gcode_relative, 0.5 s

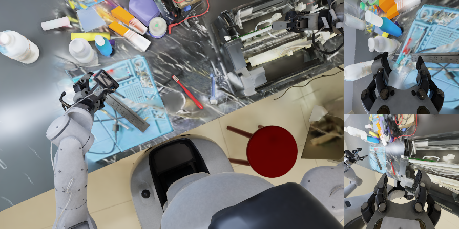R 441 -391 269, 37 53 -76, 8 -84 -54, 75. L 478 191 126, 55 -34 -76, -82 -40 -41, 69. Camera 332 79 1039, -4 -10 -99, -35 -93 10

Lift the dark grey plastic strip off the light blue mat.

T1 G91 G1 X-38.8 Y32.5 Z0.9 A13.2 B11.1 C-2.5 S74.4
T2 G91 G1 X-0.2 Y-27.1 Z-19.3 A14.3 B2.8 C-14.4 S67.9
